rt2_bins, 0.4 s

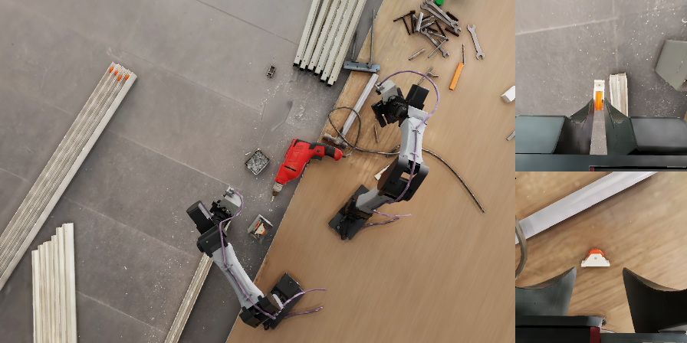R 162 -599 58, 43 -17 -89, -25 -97 7, 70. L 384 115 151, 17 -34 -93, -98 -15 -12, 13. Camera 340 -57 1449, 3 -3 -100, -75 -66 0

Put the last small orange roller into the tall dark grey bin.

0 128 128 128 128 128 128 48 87 115 129 125 133 124 255
